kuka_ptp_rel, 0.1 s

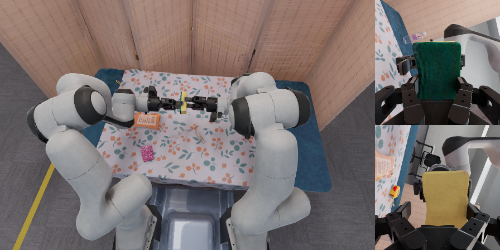R joints 17 29 -12 -125 102 87 55, 521 45 214, 5 100 4, -30 -2 95, 85. L joints 41 31 -34 -126 -71 99 34, 499 66 220, -3 -100 0, -34 1 94, 53. Camera -136 12 1105, 51 2 -86, 3 -100 0

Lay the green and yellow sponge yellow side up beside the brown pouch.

R: PTP_REL {A1 0.14, A2 -0.47, A3 -0.22, A4 0.12, A5 -0.57, A6 0.27, A7 0.29}
L: PTP_REL {A1 0.01, A2 0.00, A3 0.00, A4 0.00, A5 -0.05, A6 -0.02, A7 0.00}
L: GRIP(29.6)
